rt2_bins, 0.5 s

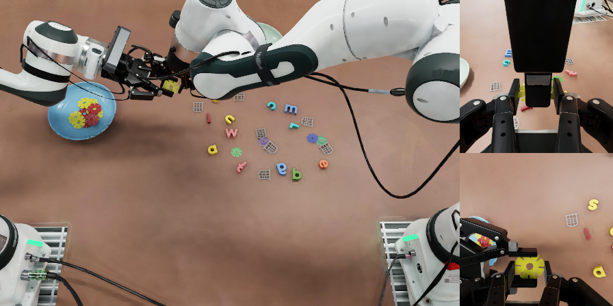R 388 130 192, 8 33 -94, -21 -92 -34, 45. L 390 133 183, -20 -92 -35, -98 22 0, 40. Camera -214 -5 1083, 42 -1 -91, -2 -100 0

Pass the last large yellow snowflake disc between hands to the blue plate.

0 127 128 128 128 128 128 102 128 129 129 128 127 128 255
